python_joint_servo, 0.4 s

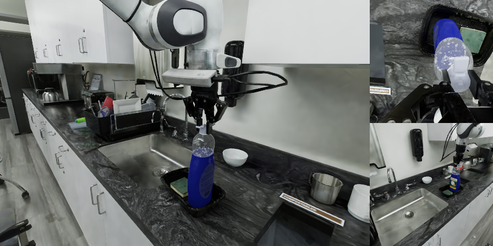R joints -19 16 6 -105 1 126 -21, 638 -145 270, 12 2 -99, -12 99 0, 30. Camera 231 -472 437, 68 68 -28, 72 -70 3
arm.servo_j([-0.326, 0.271, 0.098, -1.831, 0.013, 2.207, -0.367])
arm.gripper.move(0.030)

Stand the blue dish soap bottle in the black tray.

arm.servo_j([-0.314, 0.277, 0.088, -1.850, -0.006, 2.237, -0.308])
arm.gripper.move(0.000)
